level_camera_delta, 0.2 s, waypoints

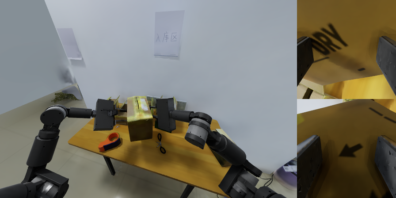R 22 377 460, -57 46 69, 9 86 -50, 46. L -137 391 436, 81 43 39, 16 49 -86, 57. Base. Head 0 32. Camera 680, 0 53 85, 100 0 0

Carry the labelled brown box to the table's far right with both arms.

R506464503499498503501 L505462505499500504499 B500500500
